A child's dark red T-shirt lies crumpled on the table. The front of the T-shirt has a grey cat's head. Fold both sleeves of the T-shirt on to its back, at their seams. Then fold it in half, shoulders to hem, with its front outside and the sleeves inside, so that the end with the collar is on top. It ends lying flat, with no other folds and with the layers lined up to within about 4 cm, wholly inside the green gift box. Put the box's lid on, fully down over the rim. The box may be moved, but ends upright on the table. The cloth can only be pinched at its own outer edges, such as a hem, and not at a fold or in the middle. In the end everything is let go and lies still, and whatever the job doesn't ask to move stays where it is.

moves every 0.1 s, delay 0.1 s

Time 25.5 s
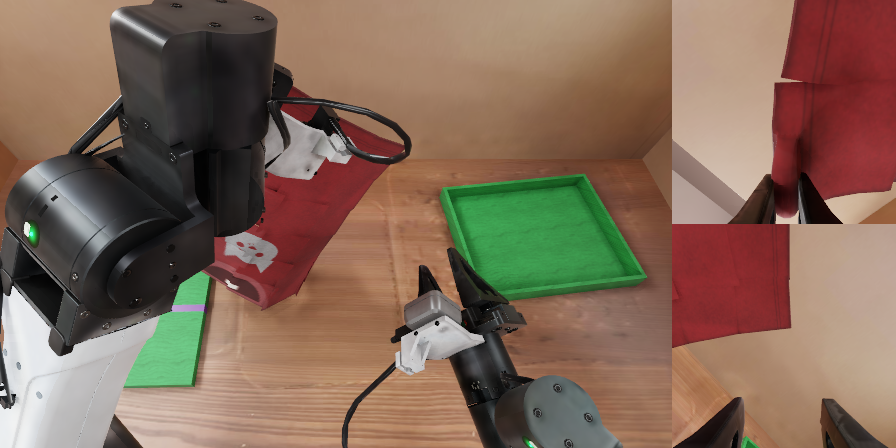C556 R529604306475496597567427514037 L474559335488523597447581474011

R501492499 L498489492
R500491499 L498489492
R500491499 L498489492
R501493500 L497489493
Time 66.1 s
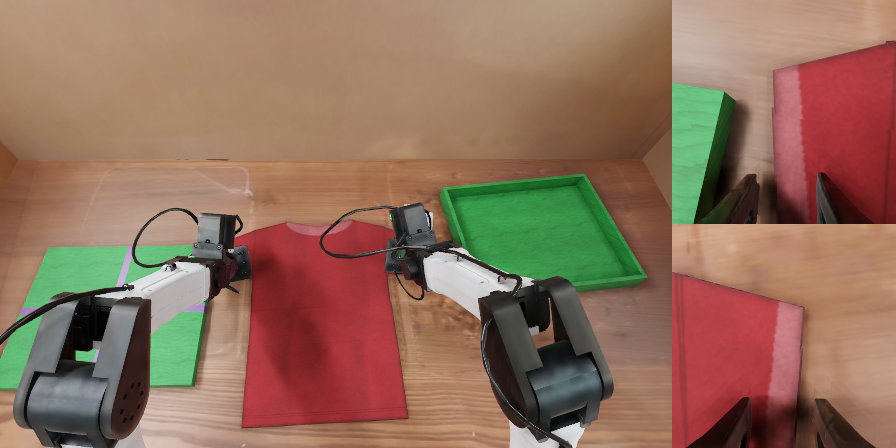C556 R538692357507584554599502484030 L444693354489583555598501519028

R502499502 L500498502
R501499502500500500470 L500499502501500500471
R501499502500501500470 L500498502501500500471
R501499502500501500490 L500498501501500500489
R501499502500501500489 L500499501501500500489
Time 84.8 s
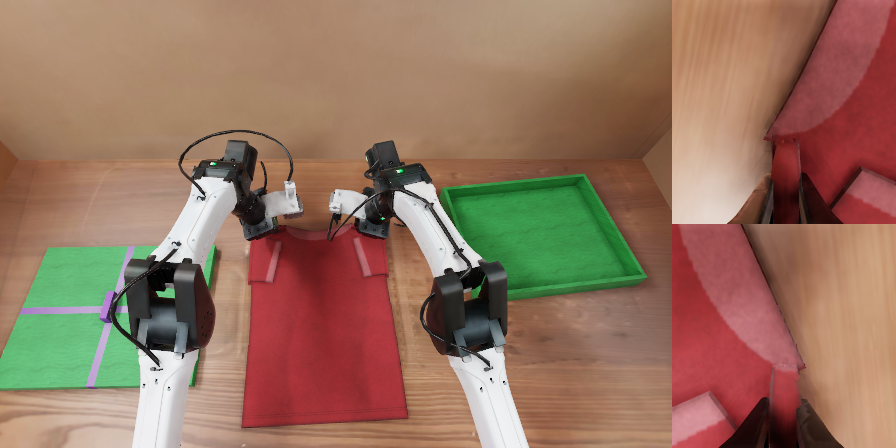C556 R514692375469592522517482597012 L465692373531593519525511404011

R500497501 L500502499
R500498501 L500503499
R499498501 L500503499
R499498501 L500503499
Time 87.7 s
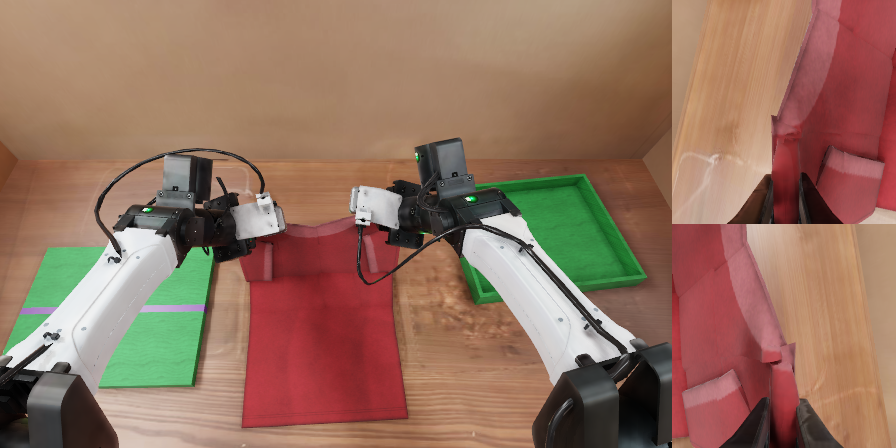C556 R519646349453574547515454587011 L465652347541577549522544413011

R501481432499490502490 L511457432507510499490
R499500429497489501490 L511475430505510499490
R498514428496489501490 L510490430504510499490
R498531431494490500490 L510509432502509499490
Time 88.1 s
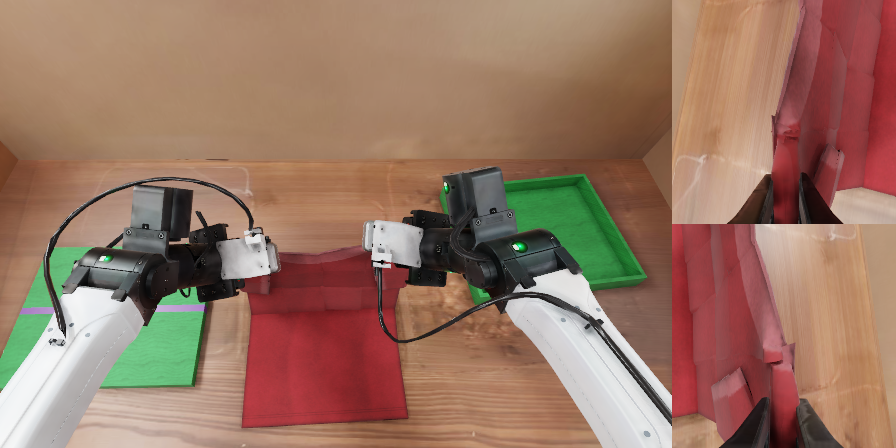C556 R521638327448573545509452587011 L467644325545576547517545412011

R499540435494490500490 L510520435501509500490
R498548440494491499490 L509529441501509500490
R498552444495491499490 L508533446502508501490
R498556447494491498490 L507538451502508501490
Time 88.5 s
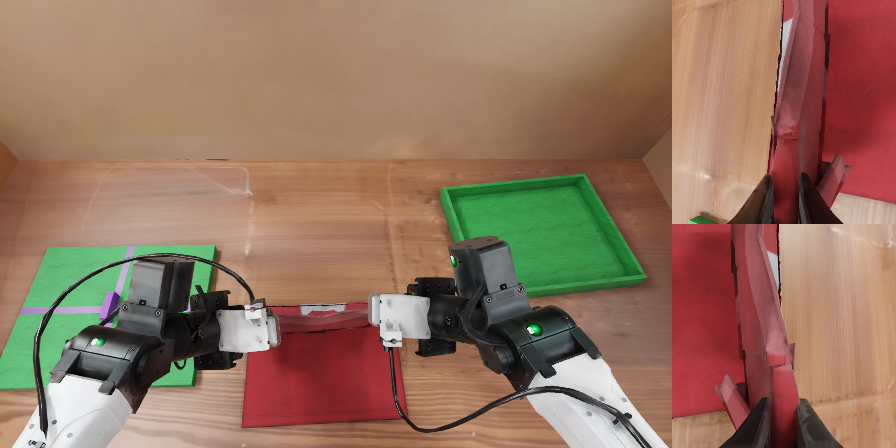C556 R522650306446575538502456590011 L469655303548578540510540409011

R500559450494492497490 L507541453502508501490
R499560457495493498490 L505544462503506502490
R500561463497495497490 L504546468504505502490
R501551472497496497490 L502536479504503502490
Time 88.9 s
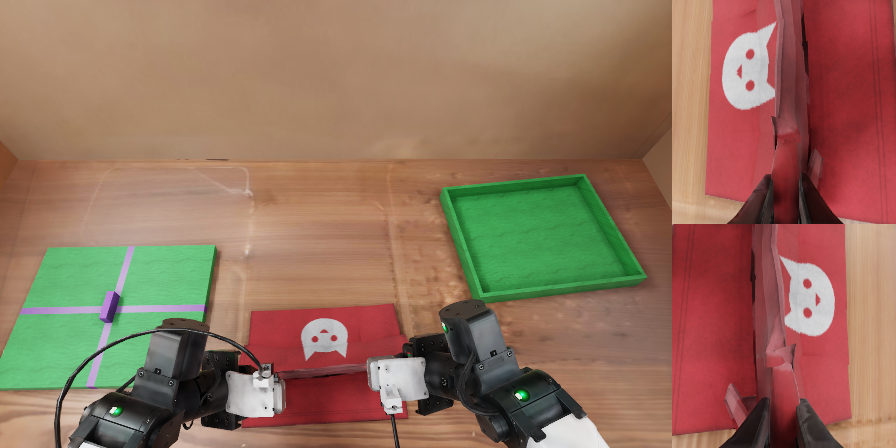C556 R521669290444576531493458590011 L471674286551579535501540408011

R503540479496498497490 L500525486503501502490
R503524489497500498490 L500509496504500501490
R502515493497500498490 L500501500504500500490
R501510495497500498490 L500497502504499500490
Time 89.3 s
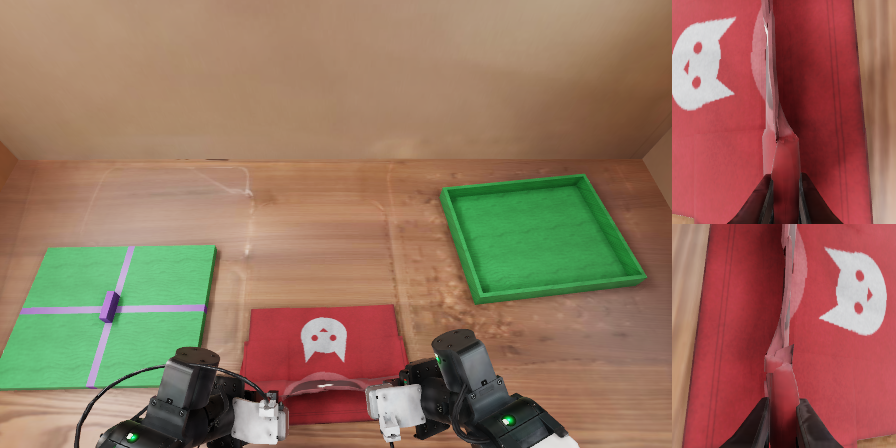C556 R522677286444578530491459591011 L471681282550580533499539408011

R500509495497500499490 L500496502504500500490
R500509495497500499490 L500496502504500500490
R500509495497500499490 L500495502504500500490
R501508496497500499490 L500496502503500500490
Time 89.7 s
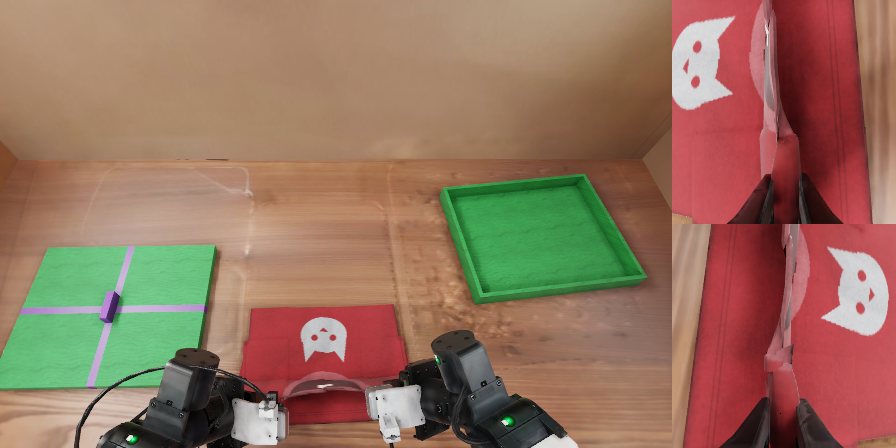C556 R522678285444578529490459591011 L471681282550579535500540409011

R501506497 L500497502
R501504498
R500502499
hold
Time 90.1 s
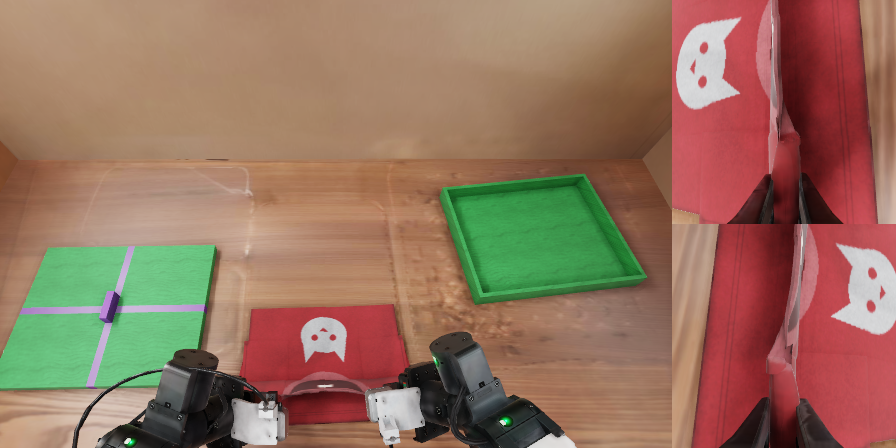C556 R522679285445578528490461591011 L471681282550579536500541409011

hold
hold
hold
hold
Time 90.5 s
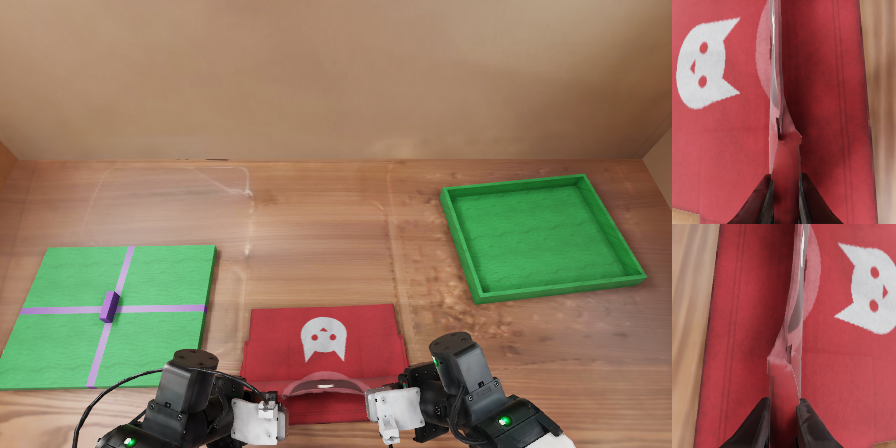C556 R522679285445579528490461592011 L471681282550579536500541409011

R500500500500500499535 L501499500501500500523
R500500500500500499535 L501499500501500500523
R501500500500500500524 L500500500500500500517
hold
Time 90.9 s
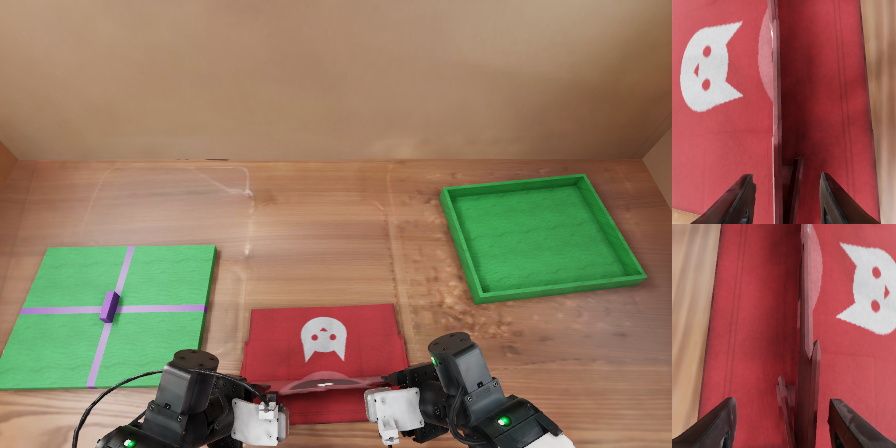C556 R522679284445579527490461592045 L471680283550578537499543410032

hold
hold
hold
hold
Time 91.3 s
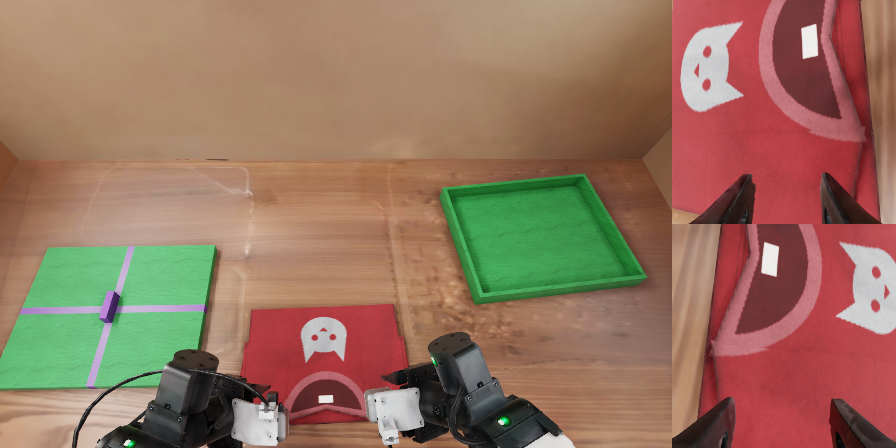C556 R522679284445579527490461592045 L471680283550578537499543410032

hold
R502492498 L498493498
R504485497 L496485496
R511477509502505503500 L485477502500494498500
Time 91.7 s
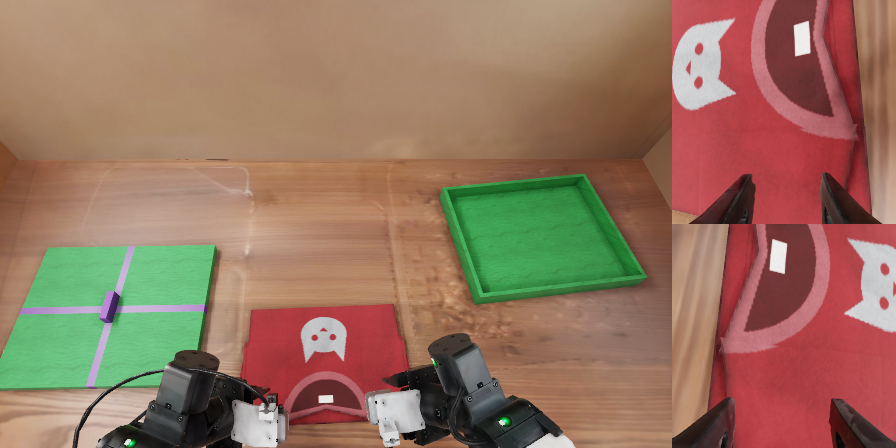C556 R523680283446581525490464593045 L470681280549580534499539408032

R514470524504510506500 L477468512503489496500
R524473544503522511500 L462470518501476493500
R532479555500532515500 L453474521498466491500
R539485563497540517500 L443476523496458489500
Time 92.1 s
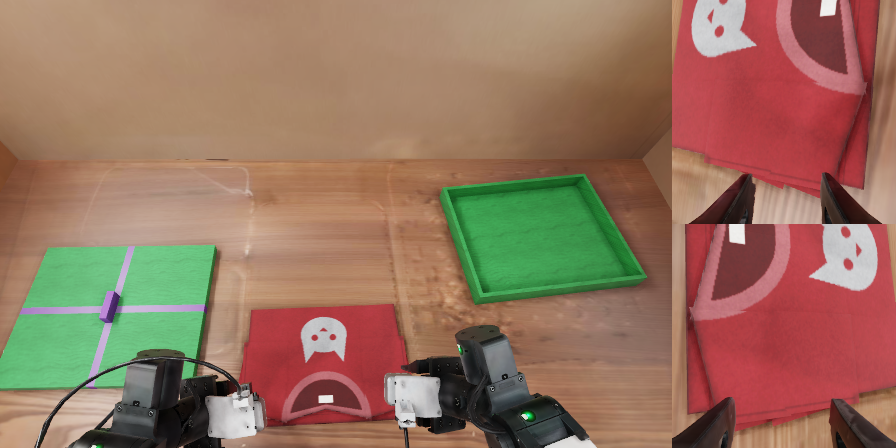C556 R531676290448578535508464593045 L459676282543581540520535408032

R541488565495543519500 L439477524495454488500
R543488567494546521500 L436479524494453487500
R546489568494547522500 L435481523493452486500
R548489569493549522500 L434482523492451486500
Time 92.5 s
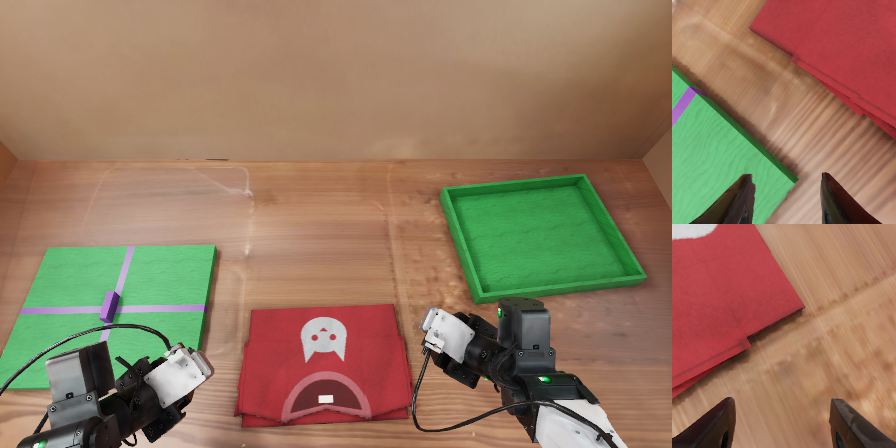C556 R545675310457571556554471579045 L438672290526581552566524429032

R551490570493551521500 L433482523493449487500
R551491567493550520500 L432482523493450489500
R552492564494549519500 L433484520493451490500
R543492551496540515500 L446487516494460492500
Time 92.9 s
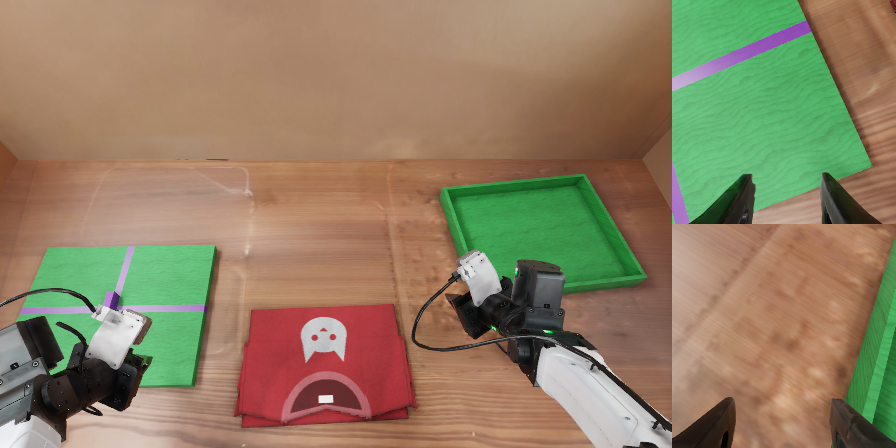C556 R559675330473569567589491545045 L418668297510585552595507470032

R535491540499532511500 L459488512496468495500
R523491525501521506500 L475490507499480498500
R517491517502514503500 L484491504500488500500
R512491512502508500500 L489492502501493501500
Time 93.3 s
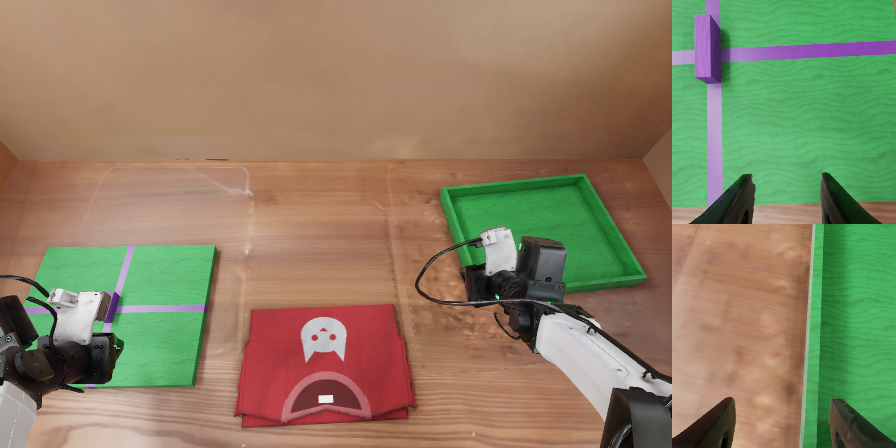C556 R566675339484570569598503519045 L408667301501587549600500498032

R510491512503506499500 L491492503501496501500
R509491512503504499500 L491492503501497501500
R508492511503504499500 L492492504501498502500
R507493509502503499500 L494494502
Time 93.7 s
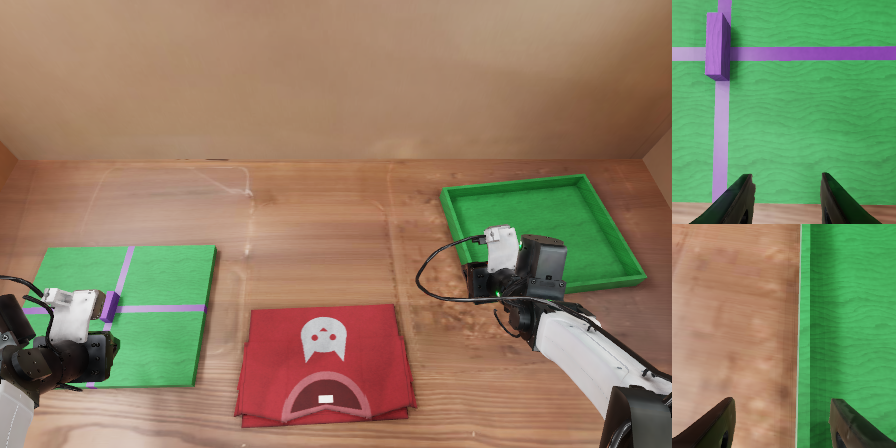C556 R567674341487570570599504515045 L407666301499587549600500502032

R505496505 L497498500
R503498502
hold
hold
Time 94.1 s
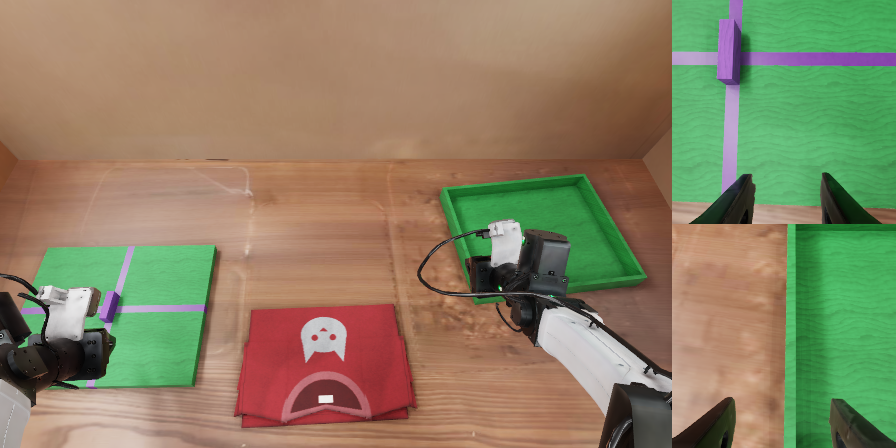C556 R569672343489569572599502513045 L405665301498587549600501503032

hold
R500508500
R500515500
R501531500
R501545497
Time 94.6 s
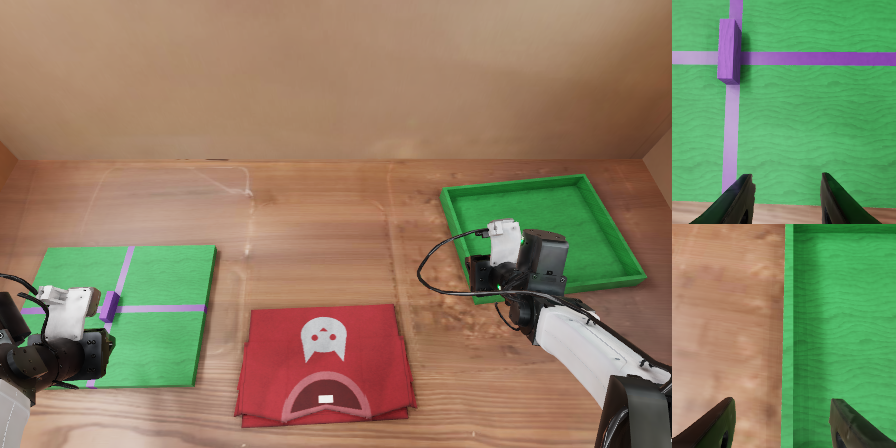C556 R569674345489567574599502513045 L405665301498587549600501503032

R500550490495501501500
R499545487494501501500
R499526489497500500500
R498515491
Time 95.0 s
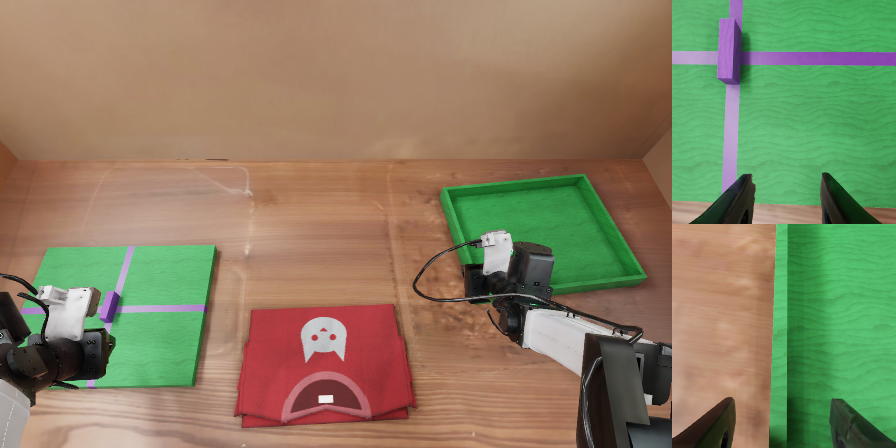C556 R570686346490567573599502512045 L405665301498587549600501503032

R498511490
R498510490
R498510490497500500500
R498510490497500500500
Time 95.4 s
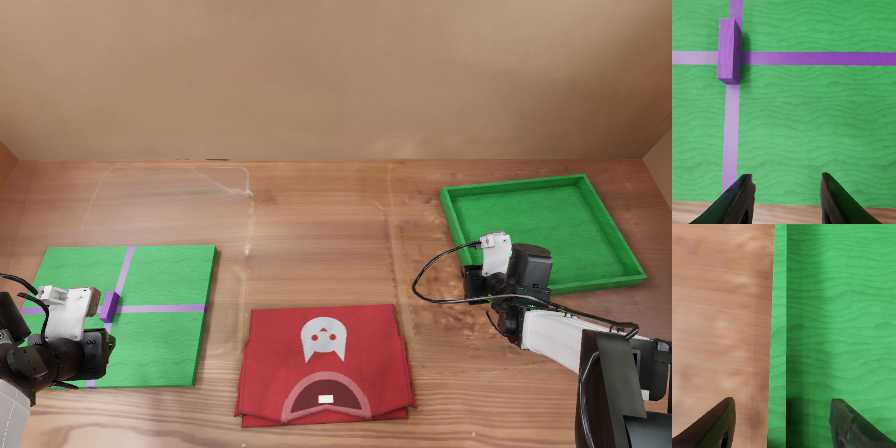C556 R570686345490567573599502512045 L405665301498587549600501503032

R498508492
R498504495
R498501498
hold
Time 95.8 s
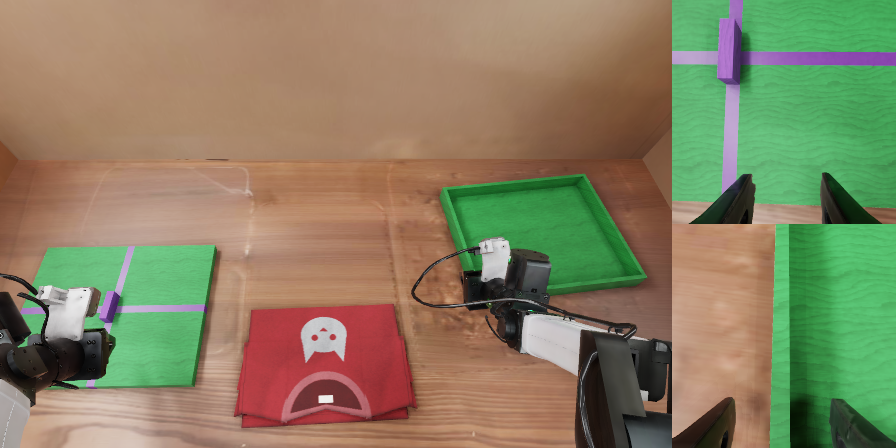C556 R570688343490569572599502511045 L405665301498587549600501503032

hold
hold
R500500499500500500460
R500501499499500500460
R499500499499500501478
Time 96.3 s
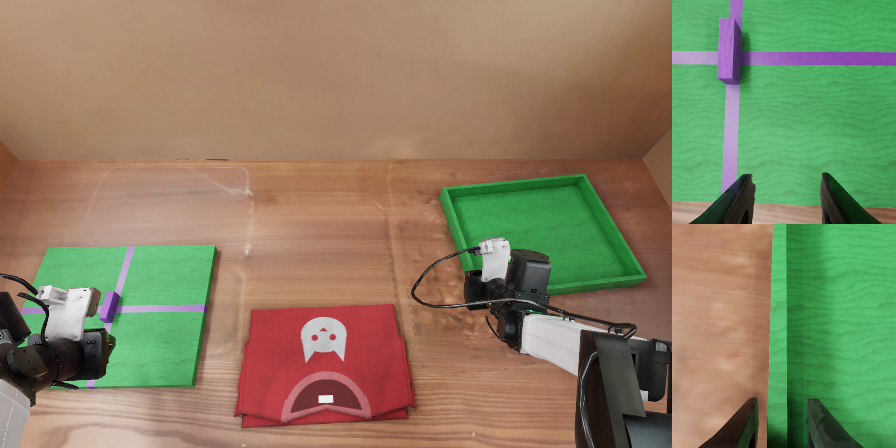C556 R570688343491568572599502511015 L405665301498587549600501503032

R499500499499500501493
R500500499499500501493
R500500499499500501493
R499500499
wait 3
R497494501500500502493
R495490501500500503493
R487486501500500505493
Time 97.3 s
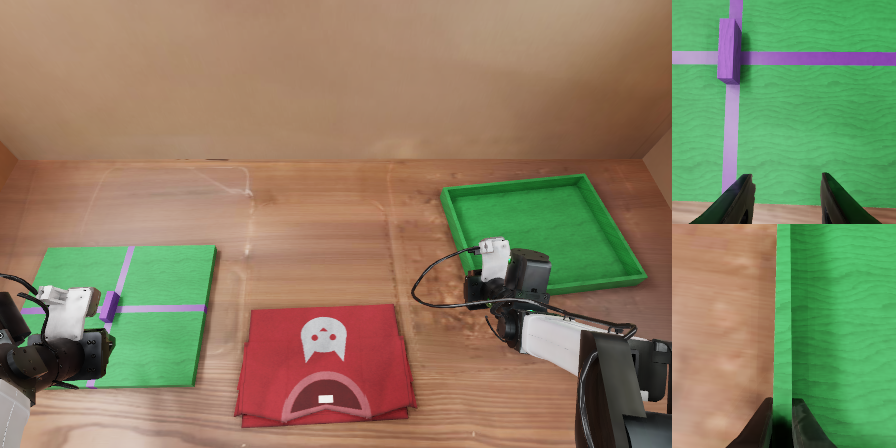C556 R570688343490569572599502511008 L405665301498587549600501503032

R479483501501501507493
R462483504502502507493
R447484505502502507493
R433485505503502507493
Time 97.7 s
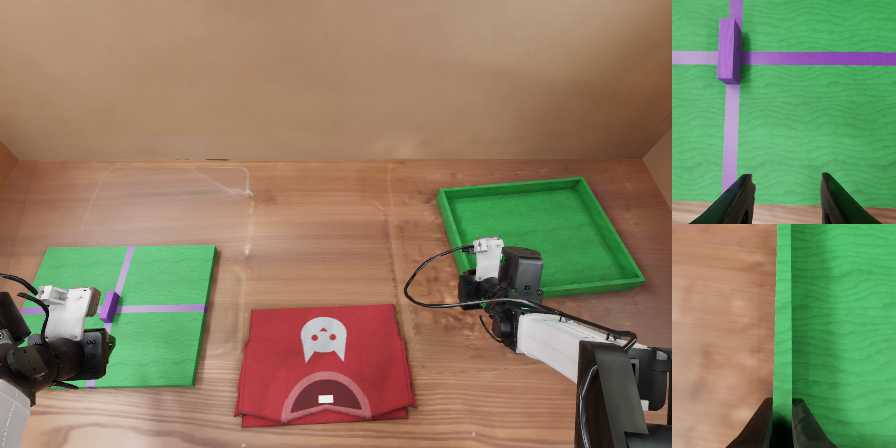C556 R565687342492571570600502509008 L405665301498587549600501503032

R425484505503501507493
R421483507504501507493
R420481510505501508493
R420481513506502508493
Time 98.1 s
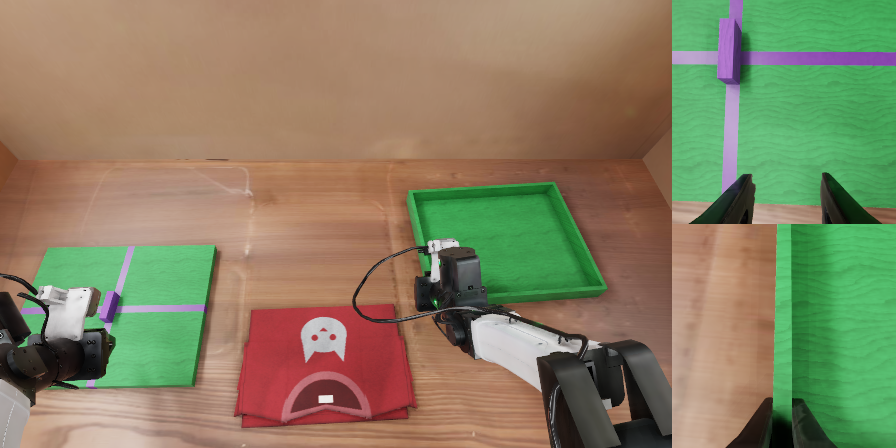C556 R544687341493573568600503507008 L405665301498587549600501503032

R422483514506502507493
R423484513506503506493
R422483513506503506493
R420482512507502506493
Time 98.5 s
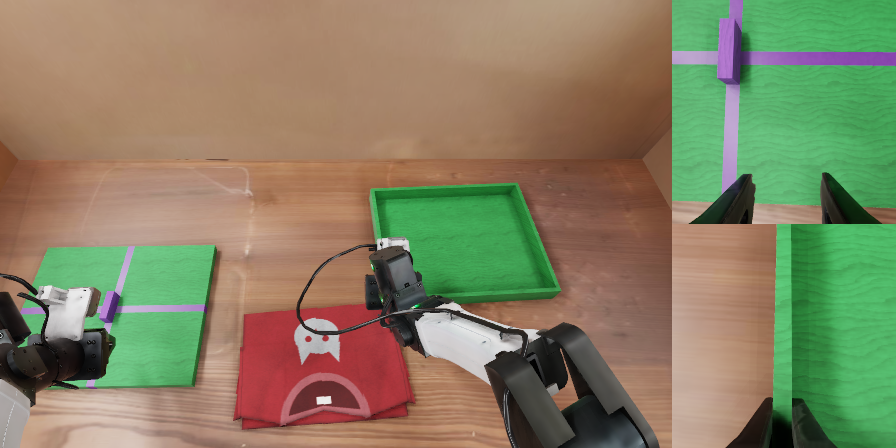C556 R522686341494573568600504505008 L405665301498587549600501503032

R419482511507502506493
R419482510507501506493
R419482509507501506493
R419482508507501506493
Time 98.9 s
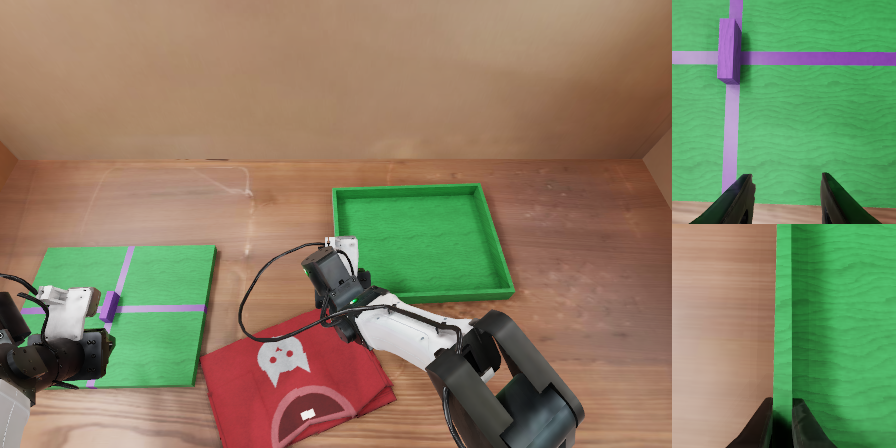C556 R496686342494574567600503505008 L405665301498587549600501503032

R419482508507501506493
R420482507507501506493
R422482506508501506493
R427482506508501506493
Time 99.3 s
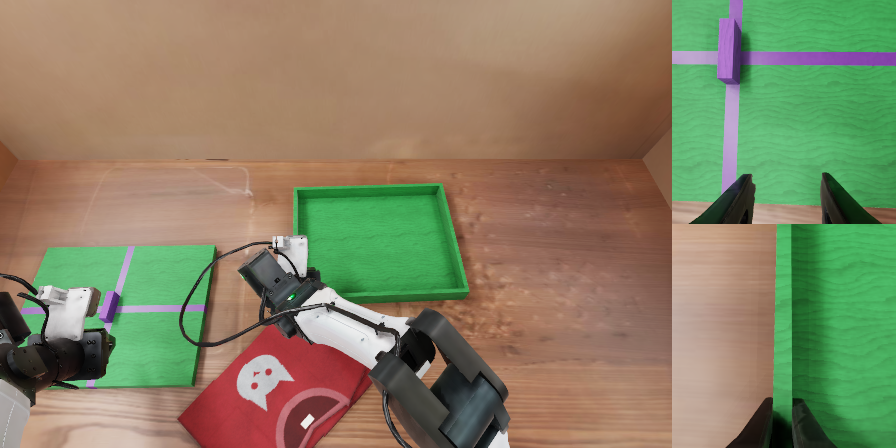C556 R473687342495574567600503504008 L405665301498587549600501503032

R431482505508500506493
R441483506508501506493
R448483506508501506493
R460488506507501504493
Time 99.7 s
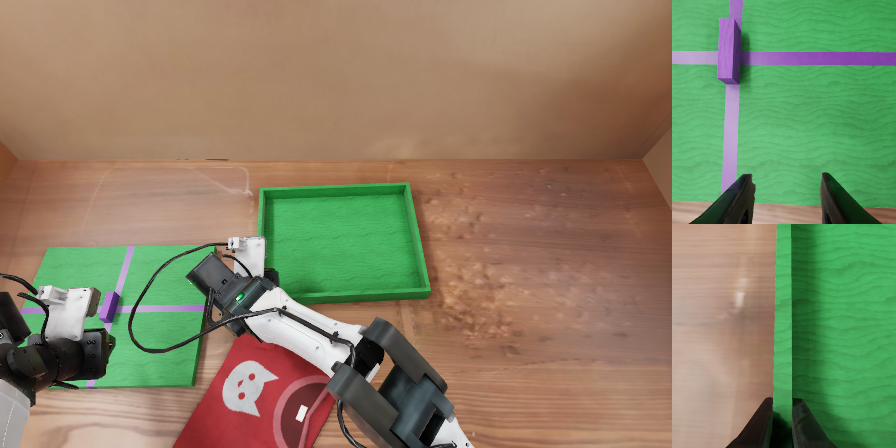C556 R457687342494574567600503505008 L405665301498587549600501503032

R469493506508501502493
R476496506508501501493
R479499505507500500493
R483499504507500500493
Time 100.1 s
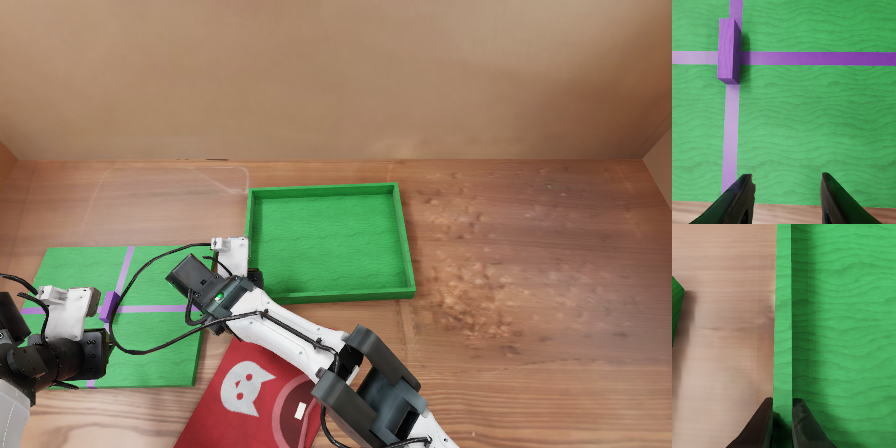C556 R452688343496573568600502504008 L405665301498587549600501503032

R487499503507500501493
R489499502506500501493
R489499501506499500493
R489498502506499501493
R489499502506500501493
